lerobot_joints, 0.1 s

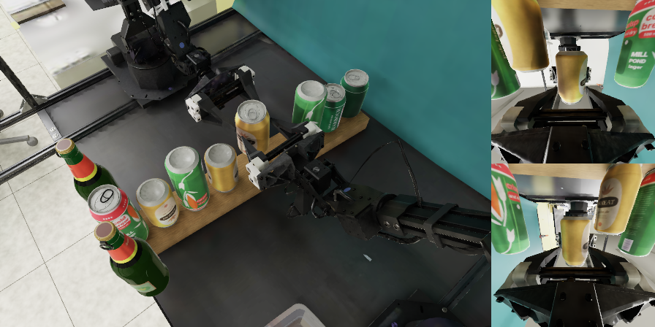R joints -2 1 47 -1 -39 179, 16 1 193, 3 99 -15, -100 2 -4, 62. L joints 2 -6 57 2 -44 -179, 15 46 201, 3 -99 -13, 100 2 3, 63. Camera -245 -313 699, 32 45 -83, 79 -62 -3
{"right_j1.pos": -2.5, "right_j2.pos": 1.2, "right_j3.pos": 47.2, "right_j4.pos": -1.3, "right_j5.pos": -39.3, "right_j6.pos": 179.0, "right_grip.pos": 97, "left_j1.pos": 2.5, "left_j2.pos": -6.0, "left_j3.pos": 57.4, "left_j4.pos": 1.8, "left_j5.pos": -43.8, "left_j6.pos": -179.3, "left_grip.pos": 99}

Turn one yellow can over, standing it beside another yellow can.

{"right_j1.pos": -2.2, "right_j2.pos": 10.5, "right_j3.pos": 49.6, "right_j4.pos": -0.7, "right_j5.pos": -52.0, "right_j6.pos": 179.0, "right_grip.pos": 79, "left_j1.pos": 2.8, "left_j2.pos": 5.7, "left_j3.pos": 60.0, "left_j4.pos": 2.4, "left_j5.pos": -58.0, "left_j6.pos": -178.5, "left_grip.pos": 78}
